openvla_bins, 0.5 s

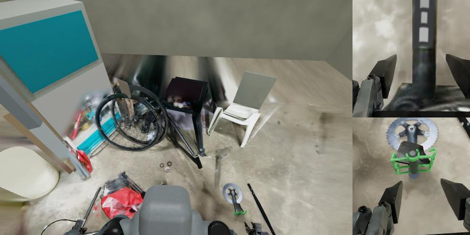R 544 795 1160, 0 -1 100, 100 2 0, 50. L -764 884 1238, -32 38 87, 92 34 19, 61. Camera 1555, 3 -68 -73

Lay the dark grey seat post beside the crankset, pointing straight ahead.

128 128 128 128 128 128 127 129 129 129 127 129 128 0
